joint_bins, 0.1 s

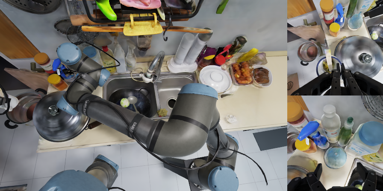R joints -34 -134 -57 -55 78 28, 653 312 202, 42 20 -89, 42 -91 0, 88. L joints -38 -85 -100 -79 76 69, 452 560 317, 26 -9 -96, -31 -95 0, 7. Camera 183 69 863, 37 -13 -92, -15 -99 8

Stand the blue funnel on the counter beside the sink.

128 125 133 125 128 128 255 128 128 128 128 128 128 0
